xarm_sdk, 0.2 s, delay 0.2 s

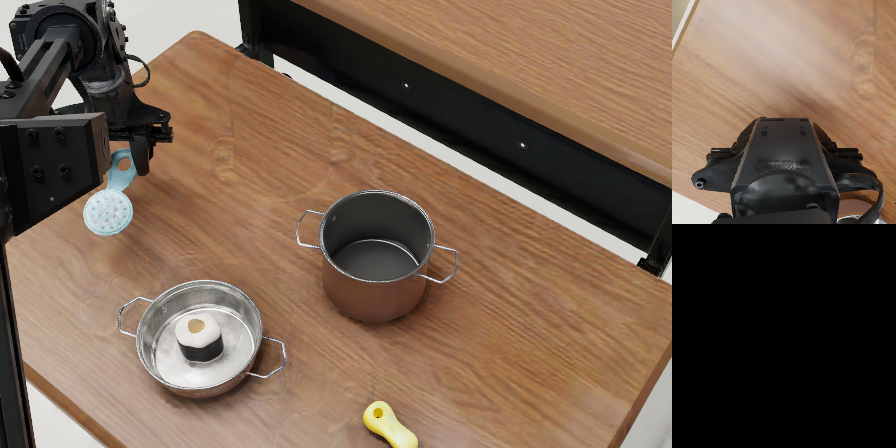R 310 294 54, -1 0 -100, 57 -82 -1, 29. Camera 26 -165 610, 49 37 -79, 61 -80 0
arm.set_servo_cartesian([309.8, 294.1, 54.1, -179.5, 0.6, 35.1])
arm.set_gripper_position(467)

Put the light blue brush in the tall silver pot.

arm.set_servo_cartesian([312.2, 283.1, 75.9, -176.7, -4.5, 40.2])
arm.set_gripper_position(5)
